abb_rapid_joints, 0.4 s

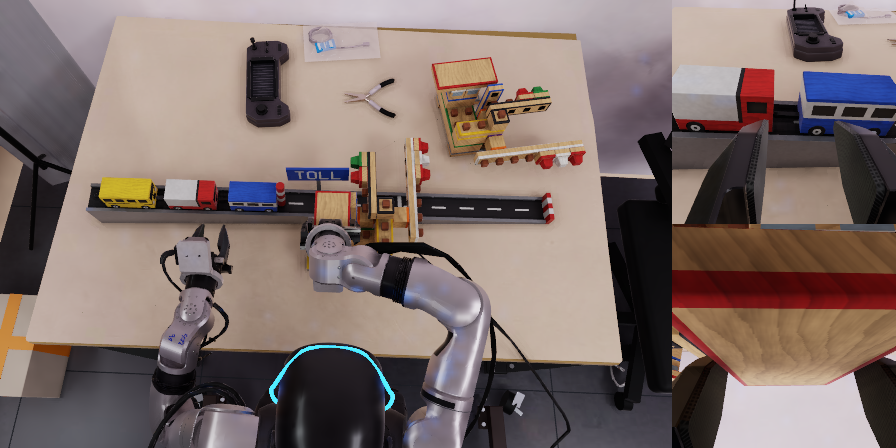R joints -118 -35 89 0 -24 -6 72, 347 18 172, 64 1 -77, -3 100 -1, 63. L joints -11 38 20 -36 -52 51 20, 332 234 144, 97 2 -26, 2 -100 0, 35. Camera 49 -6 985, 34 2 -94, 6 -100 0
T_ROB_R: MoveAbsJ [-117.5,-35.0,88.8,-0.2,-24.0,-5.9,71.7], vmax, fine, tool0;
T_ROB_R: g_MoveTo 63.2;
T_ROB_L: MoveAbsJ [-10.7,37.9,19.7,-36.5,-52.0,51.1,19.6], vmax, fine, tool0;
T_ROB_L: g_MoveTo 35.1;

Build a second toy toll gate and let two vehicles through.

T_ROB_R: MoveAbsJ [-117.1,-32.0,89.1,1.5,-25.1,-4.9,70.3], vmax, fine, tool0;
T_ROB_R: g_MoveTo 22.7;
T_ROB_L: g_MoveTo 36.0;
